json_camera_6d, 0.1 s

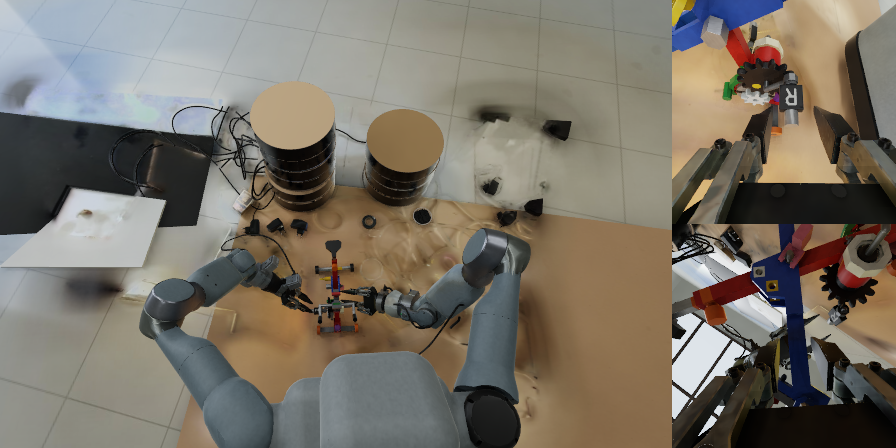R 26 243 1288, -88 -6 48, 5 98 20, 31. L -90 289 1337, 72 55 42, 4 58 -81, 38. Camera 1517, 0 -40 -92
{"right": {"position": [0.026, 0.243, 1.288], "rotation": [0.481, -0.201, 0.853, 0.046, 0.978, 0.204], "gripper": 0.031}, "left": {"position": [-0.090, 0.289, 1.337], "rotation": [0.689, -0.606, -0.398, 0.039, 0.579, -0.814], "gripper": 0.038}}

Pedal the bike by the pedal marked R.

{"right": {"position": [0.018, 0.244, 1.293], "rotation": [0.479, -0.220, 0.850, 0.054, 0.974, 0.221], "gripper": 0.030}, "left": {"position": [-0.091, 0.289, 1.337], "rotation": [0.689, -0.606, -0.399, 0.038, 0.580, -0.814], "gripper": 0.038}}
